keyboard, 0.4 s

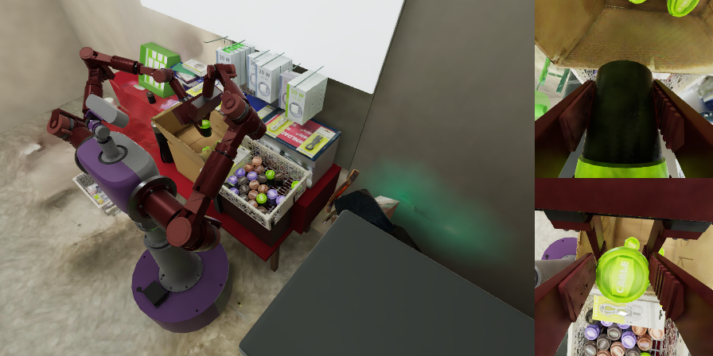R -300 821 1061, -29 94 20, 57 0 82, 42. L -301 880 1062, 50 76 -41, 63 0 77, 43. Camera 1137, 0 76 65, 100 0 0

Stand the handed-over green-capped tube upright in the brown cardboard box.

R> r2 w1 z19 L> x8
